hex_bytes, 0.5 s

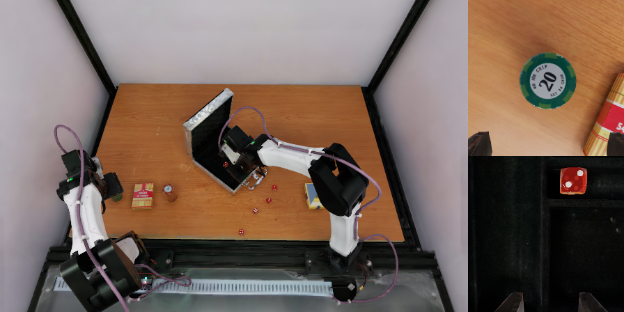R 4 874 469, -25 95 21, 66 0 75, 26. L -411 817 373, -19 91 37, 88 -1 47, 58. Camera 934, -1 85 52, 100 1 0

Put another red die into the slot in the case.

4FD6E76C181883A7BEB31800800800800800800571
